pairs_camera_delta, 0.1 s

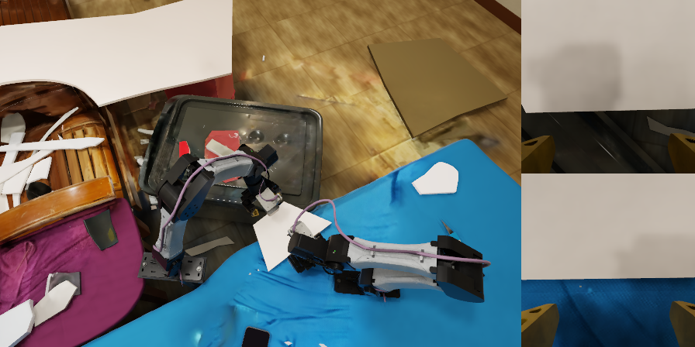R 139 251 938, -21 18 96, 80 -54 27, 74. L 18 112 1017, 30 70 65, -79 57 -24, 75. Camera 1029, 1 -46 -89

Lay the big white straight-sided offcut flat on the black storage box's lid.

R: position x=-2 y=+10 z=+18 rotation rx=-0.2 ry=-0.5 rz=+0.9 grip=+1 | L: position x=+1 y=+10 z=+20 rotation rx=-1.8 ry=-2.1 rz=+0.4 grip=-1
